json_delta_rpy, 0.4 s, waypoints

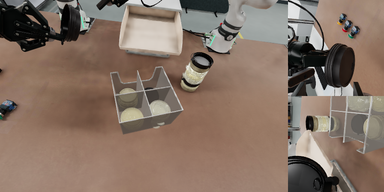R 587 -246 324, -45 74 -50, 25 -43 -87, 1. L 536 -154 423, 43 -71 -55, -33 44 -83, 67. Camera 932 5 567, -59 2 -81, -9 99 9

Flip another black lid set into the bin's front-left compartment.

{"right": {"position": {"x": -1.8, "y": -1.9, "z": 2.8}, "rotation": {"roll": 0.3, "pitch": 0.1, "yaw": -0.1}, "grip": 0.00}, "left": {"position": {"x": 15.3, "y": -45.1, "z": -33.6}, "rotation": {"roll": 1.3, "pitch": -2.4, "yaw": -1.7}, "grip": 0.75}}
